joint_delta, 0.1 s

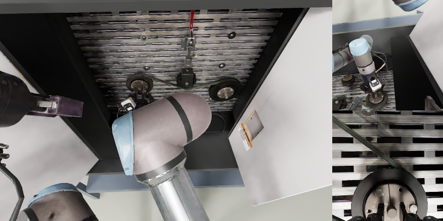R joints 123 -29 102 -252 -112 2, 602 204 324, 98 17 0, -17 98 2, 24. L joints 49 -147 114 -79 -72 -36, 260 279 643, 48 0 -88, 2 100 1, 88. Camera 66 45 939, 57 4 -82, 6 -100 0

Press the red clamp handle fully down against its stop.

R506471557471493505506
